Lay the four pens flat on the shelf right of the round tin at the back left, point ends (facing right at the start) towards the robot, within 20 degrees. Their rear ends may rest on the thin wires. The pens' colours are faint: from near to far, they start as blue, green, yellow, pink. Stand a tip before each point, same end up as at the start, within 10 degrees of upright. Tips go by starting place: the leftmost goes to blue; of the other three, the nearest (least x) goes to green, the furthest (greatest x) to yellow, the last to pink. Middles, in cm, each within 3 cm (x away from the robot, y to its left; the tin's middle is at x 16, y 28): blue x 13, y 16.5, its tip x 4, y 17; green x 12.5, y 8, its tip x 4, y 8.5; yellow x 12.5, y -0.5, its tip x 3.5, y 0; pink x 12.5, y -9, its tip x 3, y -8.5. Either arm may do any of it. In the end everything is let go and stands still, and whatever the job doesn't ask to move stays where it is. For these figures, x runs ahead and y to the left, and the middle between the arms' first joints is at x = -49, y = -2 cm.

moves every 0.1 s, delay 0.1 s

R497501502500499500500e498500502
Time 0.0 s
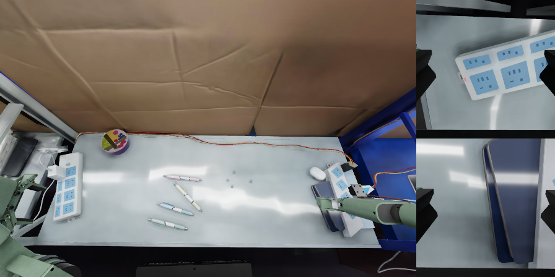C562 R598648269496596527600503501077e617630208 L374645265500600501498499600077e408618227

R488501511500496501500e491499508
R474503521499492503500e481499515
R459505529498489505500e471498521
R445507534498485505500e463496525
R433507537499481505500e456493528
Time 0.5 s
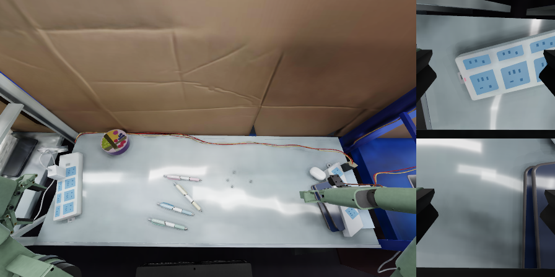C562 R581652278486597522598510518076e606629215 L374645265500600501498499600076e408618227

R422506537499477505500e450490530
R413505535499474503500e445485531
R405503531500472501500e442480530
R402500524501471500500e441476527
R403498516502470498500e442472523
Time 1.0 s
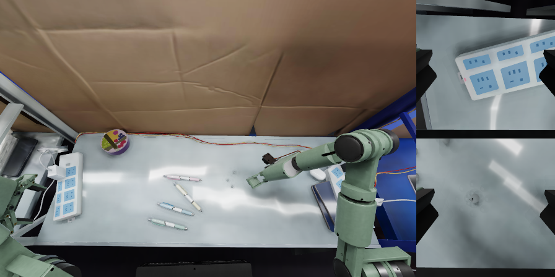C562 R535657292473596509576516563076e578621227 L374645265500600501498499600076e408618227

R407497509504470497500e444470519
R413496503505470495500e447469514
R423496499505471494500e451468511
R435496496506474493500e457469507
R448496495506478493500e464473503
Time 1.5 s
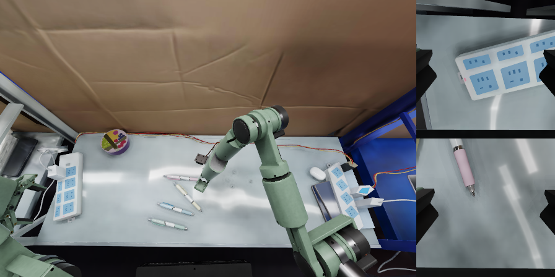C562 R492658291479598502533505594076e553607233 L374645265500600501498499600076e408618227

R461496495505482494500e471477502
R473496497504487495500e479482501
R486496500503493497500e488489501
R496496503502498499500e496495501
R501497504
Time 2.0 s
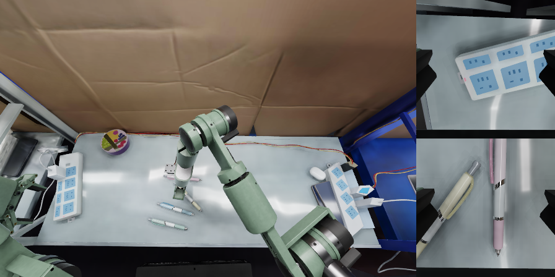C562 R479657287484599503512499599076e542600233 L374645265500600501498499600076e408618227

R502497504
R502497504
R501498503
R501499502
hold
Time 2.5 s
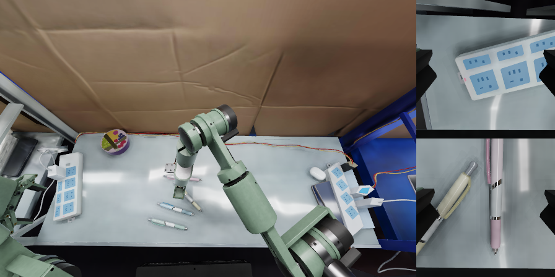C562 R479657288485599504512498599076e542600234 L374645265500600501498499600076e408618227

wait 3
R502500501e500499501
R507501504499500499500e500498501
R509501505e500498501
R505501502e500500500
hold
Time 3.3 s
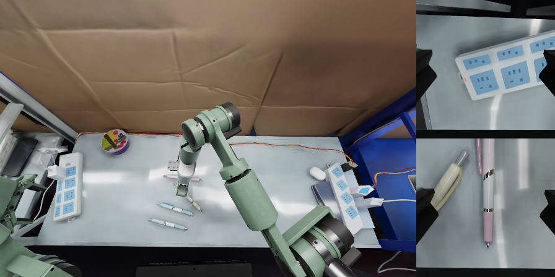C562 R481657290486599504512498599076e542599234 L374645265500600501498499600076e408618227

hold
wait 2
R500500500500500500460
R500501499500501500460
R500502498500501500460
R500502499500500500471
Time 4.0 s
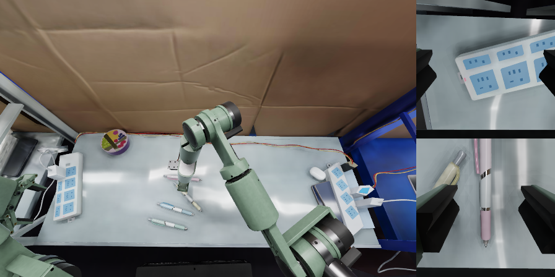C562 R482657290486599504513498599029e542599234 L374645265500600501498499600076e408618227

R500502499500500500491e506501504
R500502499e507501505
R501503500
R501503500
R500503500
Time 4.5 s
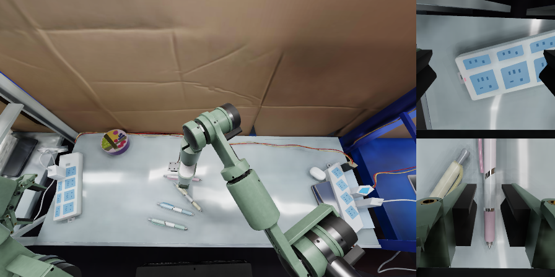C562 R482658290485599504512498599020e543600235 L374645265500600501498499600076e408618227

R500502500
R500502500
R500502500
R500503500
R500503500e506500505
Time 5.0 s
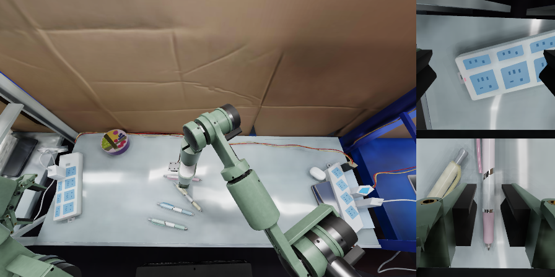C562 R481659290485599504513498599020e544600235 L374645265500600501498499600076e408618227

R500503500e506500505
R501502500
R500502500
R499502500
R499502500
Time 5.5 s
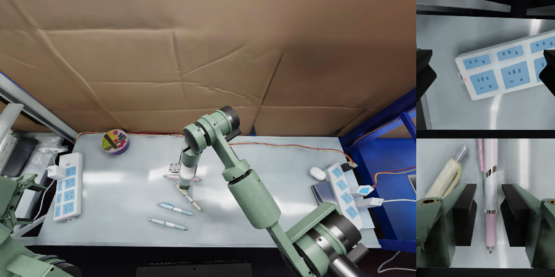C562 R482661289486599503513498599020e545601236 L374645265500600501498499600076e408618227

R500503500
R500503500
R500502500
R500502499
R500502499e505500504
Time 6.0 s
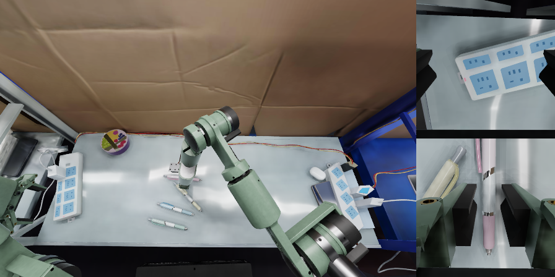C562 R482661290485599504513498599020e546601236 L374645265500600501498499600076e408618227

R500503500e505499504
R501503501
R500502500
R500502500
R500502500
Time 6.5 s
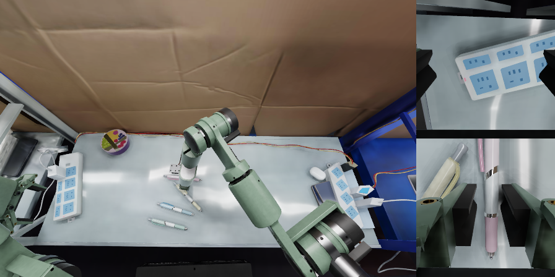C562 R482663289485599503513498599020e547601236 L374645265500600501498499600076e408618227

R500503500
R500503500
R500503500
R500500500
R500500500
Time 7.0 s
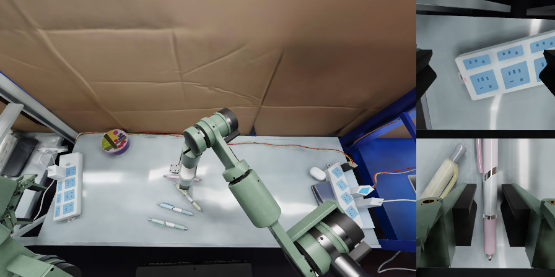C562 R481663290485599504512498599020e547601236 L374645265500600501498499600076e408618227

R500500500
hold
R500500500500500500480
R500500500500500500480
R500500500500500500489
R501501500500500500490
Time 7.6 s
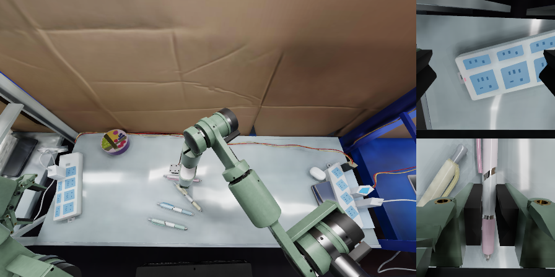C562 R481663289485599503512498599010e547601237 L374645265500600501498499600076e408618227

R500501500500500500490
R500500500500500500490
R500492500
R500484500
R512472511500508500490
R522462521500517500490
R516476515500511500490
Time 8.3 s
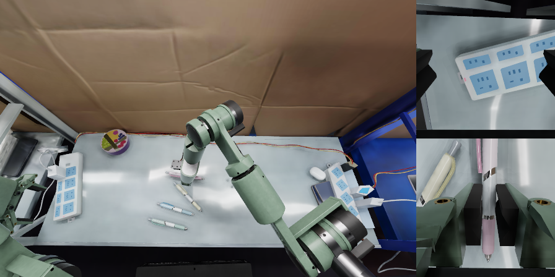C562 R487654293487599505525499597010e547599238 L374645265500600501498499600076e408618227

R504493504
hold
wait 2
R500500502500502500490e499500499
R500499507501509501490e497500497
R501499513501518503490e494501495
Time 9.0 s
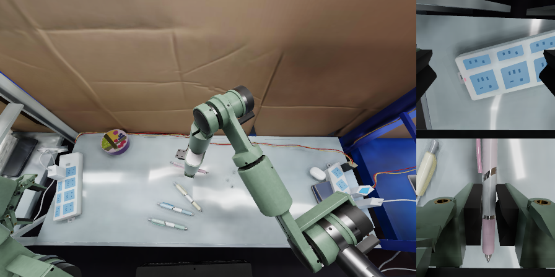C562 R488651297486599507533498594010e547597240 L374645265500600501498499600076e408618227

R504499518500525504490e491500493
R508501521499531504490e489499493
R512505522499535504490e488499492
R516509520498537503490e488500491
R520512516497536503490e488499491
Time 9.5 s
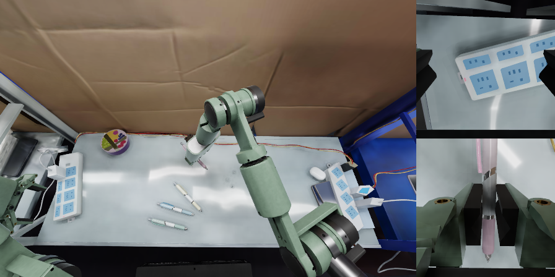C562 R492652308486598514581503559010e543597236 L374645265500600501498499600076e408618227

R521515512497534502490e489500491
R522518507496531501490e491500492
R519516503497526501490e493500493
R515513501498520500490e495501494
R509509500498511500490e497499497
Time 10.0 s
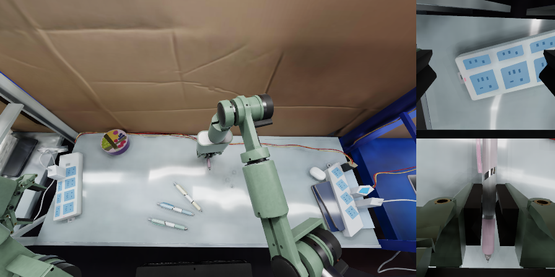C562 R502660312492599514599507509010e539596233 L374645265500600501498499600076e408618227

R504504500499504500490e498499499
hold
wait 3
R500501500
R500502500
R500502500
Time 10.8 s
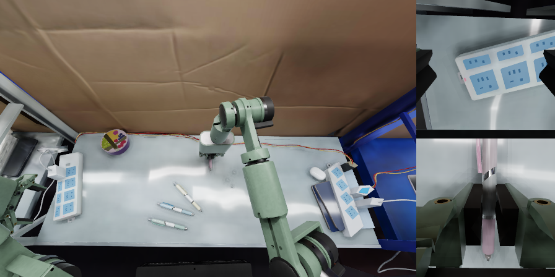C562 R503661312492599514600507506010e538597232 L374645265500600501498499600076e408618227

R500502500e511506505
R500502500e514506507
R502503501
R501503500
R500502499
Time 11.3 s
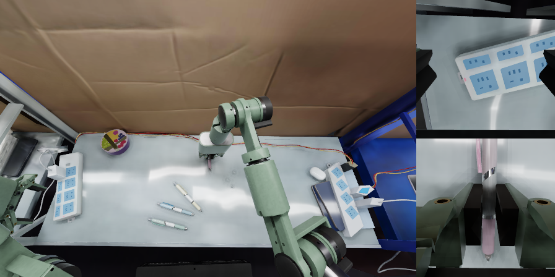C562 R502662312492599514600507506010e541598234 L374645265500600501498499600076e408618227

R500503500e509504504
R500500500
R500500500
hold
hold
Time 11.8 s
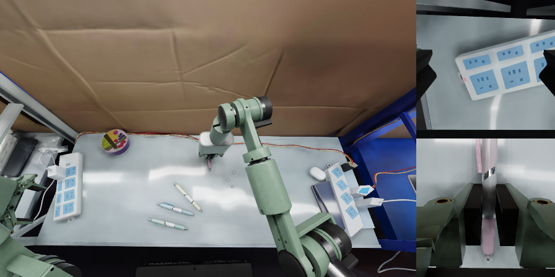C562 R502662312492599514600507506010e543599235 L374645265500600501498499600076e408618227

hold
R500501500500501500514
R500500500500501500512
R500500499500500500511
hold
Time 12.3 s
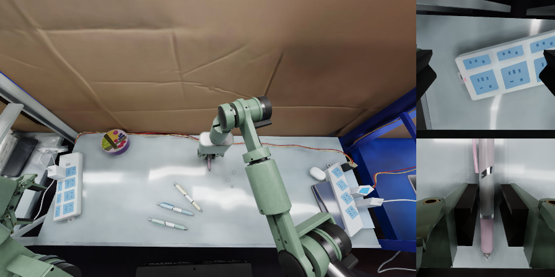C562 R502663312492599514600507505020e543599235 L374645265500600501498499600076e408618227

hold
hold
hold
R500492500
R500484500
R496480493500492500500
